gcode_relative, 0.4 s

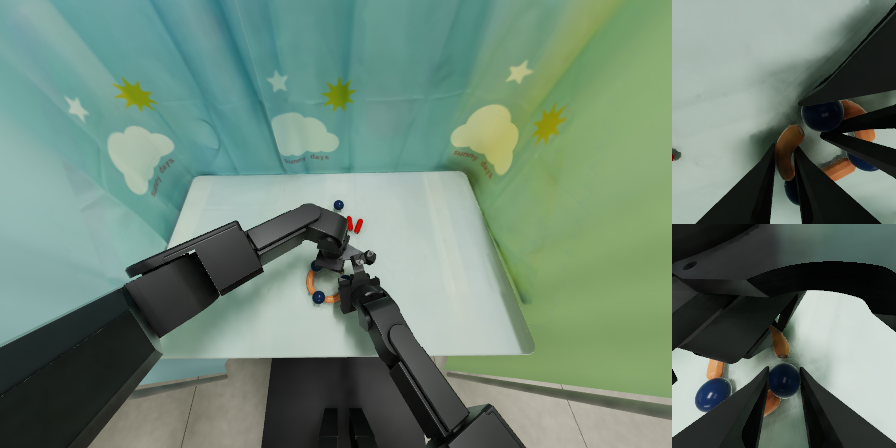R 395 -1 25, 62 35 -70, 32 -93 -18, 33. L 438 33 22, -10 0 -100, -96 26 9, 20. Base. Camera 219 25 629, 50 0 -87, 0 -100 0

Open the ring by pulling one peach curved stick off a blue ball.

T1 G91 G1 X-3.0 Y-16.4 Z-3.7 A-0.9 B0.8 C-3.1 S22.7
T2 G91 G1 X18.0 Y3.5 Z4.6 A-0.7 B-0.4 C0.3 S7.2
